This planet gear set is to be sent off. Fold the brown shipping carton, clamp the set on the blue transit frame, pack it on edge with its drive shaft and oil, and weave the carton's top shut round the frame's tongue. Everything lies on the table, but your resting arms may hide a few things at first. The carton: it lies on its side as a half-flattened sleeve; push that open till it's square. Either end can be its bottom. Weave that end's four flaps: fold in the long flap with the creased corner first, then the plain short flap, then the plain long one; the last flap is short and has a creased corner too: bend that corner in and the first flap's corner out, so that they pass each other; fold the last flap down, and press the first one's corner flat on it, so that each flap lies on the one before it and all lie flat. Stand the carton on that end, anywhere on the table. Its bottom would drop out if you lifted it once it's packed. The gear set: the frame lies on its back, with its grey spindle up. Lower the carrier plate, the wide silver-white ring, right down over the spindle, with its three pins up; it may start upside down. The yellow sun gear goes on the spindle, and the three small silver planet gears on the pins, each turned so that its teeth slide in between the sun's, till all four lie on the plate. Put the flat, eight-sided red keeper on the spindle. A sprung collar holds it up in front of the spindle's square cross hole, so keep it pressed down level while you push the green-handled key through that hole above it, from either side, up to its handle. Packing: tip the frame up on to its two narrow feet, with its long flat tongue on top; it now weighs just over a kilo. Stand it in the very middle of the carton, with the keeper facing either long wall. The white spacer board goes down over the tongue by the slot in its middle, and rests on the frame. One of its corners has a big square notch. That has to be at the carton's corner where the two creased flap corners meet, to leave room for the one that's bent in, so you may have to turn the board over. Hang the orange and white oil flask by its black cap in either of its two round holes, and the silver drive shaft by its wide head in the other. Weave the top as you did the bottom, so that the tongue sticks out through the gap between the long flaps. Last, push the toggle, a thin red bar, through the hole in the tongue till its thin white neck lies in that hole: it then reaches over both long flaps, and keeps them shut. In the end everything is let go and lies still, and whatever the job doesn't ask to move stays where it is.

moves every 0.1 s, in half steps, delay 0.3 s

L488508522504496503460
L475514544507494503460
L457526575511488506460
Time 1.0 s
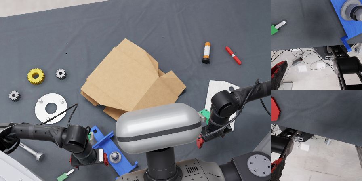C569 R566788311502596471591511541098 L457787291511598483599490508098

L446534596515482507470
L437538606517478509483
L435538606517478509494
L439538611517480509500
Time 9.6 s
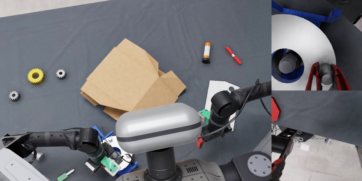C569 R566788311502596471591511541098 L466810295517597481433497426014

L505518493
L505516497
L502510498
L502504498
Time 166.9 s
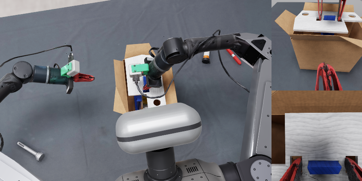C569 R505769364461592497491499600054 L457762365592538508509499400000

R498506500
R496514497
R494518497
R496518497
R498518500
R498518500
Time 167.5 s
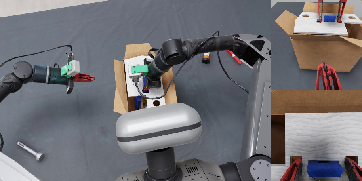C569 R505772364461592497491499600054 L457762365592538508509499400000

R500518502
R500516502502500500490
R500516502
R500516502
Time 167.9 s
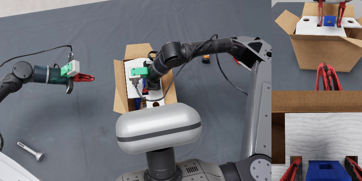C569 R504775364461592497491499600054 L457762365592538508509499400000

R500510502
hold
hold
hold
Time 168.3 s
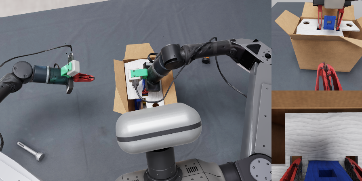C569 R505778364461592498491499600053 L457762365592538508509499400000

R500508502
R500518502
R500524500
R500526500
R500516500
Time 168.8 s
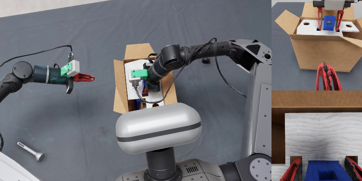C569 R504780364461592498491498600054 L457762365592538508509499400000

R500508502
R502506502
R502506502
R502506502
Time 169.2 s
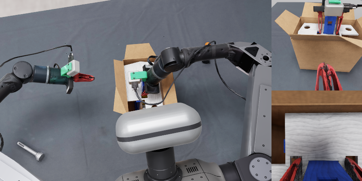C569 R504782363460592497491499600054 L457762365592538508509499400000

R502506502
R502506502
R502506502
R503502505500500500514
R503498505500500500506
R503498505
R502496500
hold
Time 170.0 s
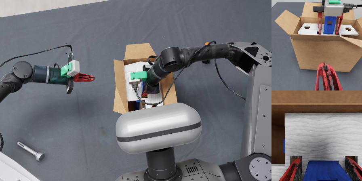C569 R504782364460592498491499600058 L457762365592538508509499400000

hold
R500496500
R500496500
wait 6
R502472498 L482512487497494516500
R505446497500502498500 L464524475494486531500
R504416503 L427536456494472546500
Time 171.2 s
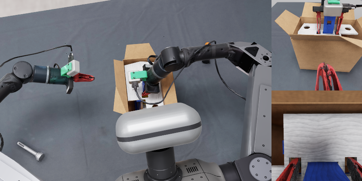C569 R504782364460592498491499600059 L457762365592538508509499400000

R502404500 L396548446494458554500
R505422505504504503500 L380558433497444546500
R509446506505510505500 L377564428499434538500
R524466513509522508500 L377570418500428524500
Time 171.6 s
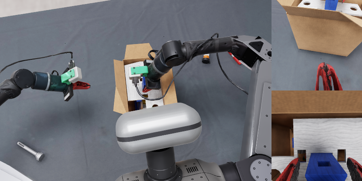C569 R505768364461592497491499600059 L448771357574565518527496404000

R536468525514530513500 L380572415501424514500
R565464543523546519500 L379578408499424506500
R587462555526560523500 L379582404498426502500
R607474561528564526500 L380588402498432498500
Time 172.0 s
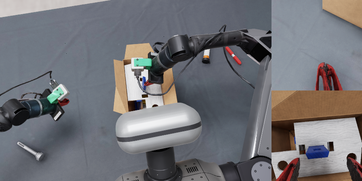C569 R508759367457590509505492600059 L427782346543575550570506429000

R614492564528564524500 L383590399499438496500
R609514557525560521500 L385592395497448495500
R601526549521554520500 L390592394497458495500
R599544549523554520500 L393590397495468495500
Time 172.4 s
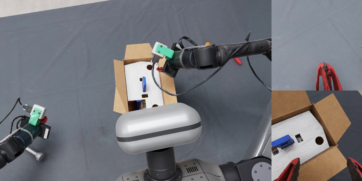C569 R525752380454575547551479584059 L405794334516571569596505472000

R602560552523558520500 L399588398494476497500
R603584550521556520500 L418572416494484499500
R597596549521554520500 L441558432492494501500
R586614542517550517500 L473534460492500501500
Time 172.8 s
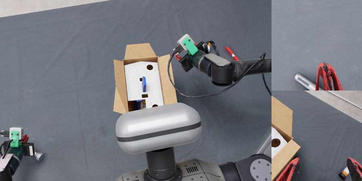C569 R542757391465559573579477556059 L387806321503568573600500496000

R571618536515546515500 L491516480
R558626529514542515500 L501504492
R546630525514538515500 L501502496
R541630522512534512500
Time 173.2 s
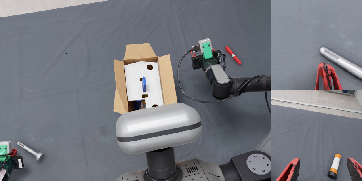C569 R564777403493540591598486514059 L376815311499571571600501500000

R533630518512532512500
R520604512510524510500
R507582505505516505500
R500542502503506505500
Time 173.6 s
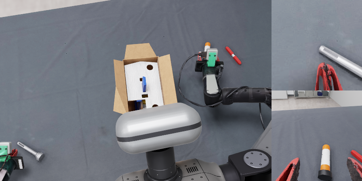C569 R575801409514530594599497486059 L376815311499571571600501500000

R494516499
R495504495
R495502495
R496504497
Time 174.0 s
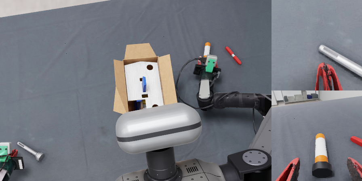C569 R576811411520528594598500479059 L376815311499571571600500500000

R496504497
hold
hold
hold
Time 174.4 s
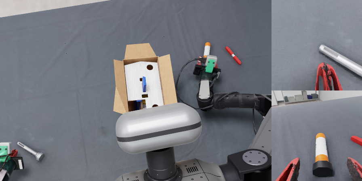C569 R576811410520528594598500479059 L376815311499571571600500500000

R502514511 L503520505
R502530521 L508540510502498498500
R503536517 L515542515
R496532509 L523538519
R495530503 L525518531
R498530502 L528504544
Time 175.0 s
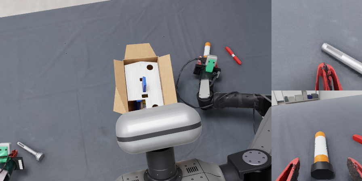C569 R577815413520528594598500479059 L376820311499571571600500502000

R498520500498500500460 L533496553
R496508499498500500460 L536494556
R498500502500498500460 L538494550
R498500502500500500468 L538494546
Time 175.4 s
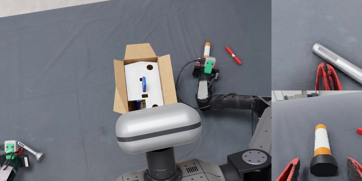C569 R577820413520528594598500479046 L380823316499572569600501501000

R498500502500500500468 L538494538
R500500502500500498468 L537496533
L517474519
L499452508
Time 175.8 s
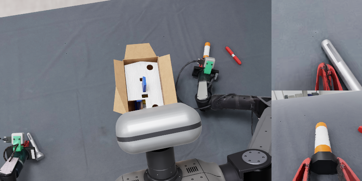C569 R576820413520528594598500480033 L386823322499571570600500501000

L489446496506498501540
L484452487507492503540
L504466466515484505540
L521476451523478506527
